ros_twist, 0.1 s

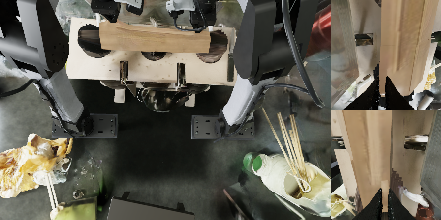R 302 -129 540, -24 0 -97, 97 -5 -24, 9. L 318 129 559, -20 1 -98, -98 3 20, 9. Camera -9 -17 1144, 9 -3 -100, 1 -100 3

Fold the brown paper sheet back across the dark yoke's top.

right_twist: {linear: {x: 0.006, y: -0.003, z: 0.061}, angular: {x: 0.02, y: -0.45, z: -0.04}}
right_gripper: {position: 0.000}
left_twist: {linear: {x: 0.007, y: 0.001, z: 0.069}, angular: {x: 0.05, y: -0.46, z: 0.00}}
left_gripper: {position: 0.000}
